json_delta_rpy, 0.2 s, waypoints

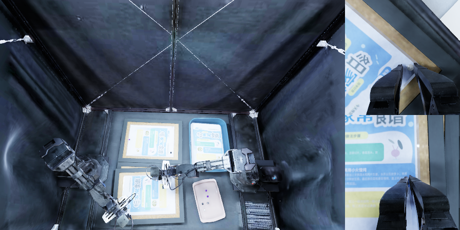R -30 72 40, -3 58 -81, 100 5 0, 0. L -220 243 41, -24 -26 -93, -72 70 -1, 16. Camera -211 11 1238, 44 -2 -90, 2 -100 3

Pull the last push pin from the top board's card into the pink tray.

{"right": {"position": {"x": 0.1, "y": -4.0, "z": -12.0}, "rotation": {"roll": -1.8, "pitch": 0.0, "yaw": 0.5}}, "left": {"position": {"x": -0.1, "y": 4.0, "z": -6.0}, "rotation": {"roll": 1.2, "pitch": -0.4, "yaw": -0.1}, "grip": 0.10}}
